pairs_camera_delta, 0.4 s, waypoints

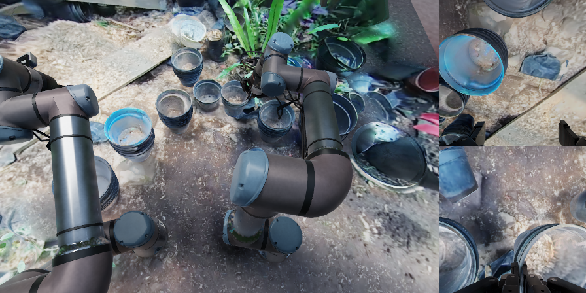R 126 -210 1052, -22 36 91, -90 -42 -5, 5. L -482 -162 802, 1 -1 100, -100 -2 1, 87. Camera 1088, 2 -46 -89

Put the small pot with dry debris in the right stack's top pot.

R: position x=+53 y=+0 z=-89 rotation rx=-0.3 ry=+7.0 rz=+12.1 grip=-5
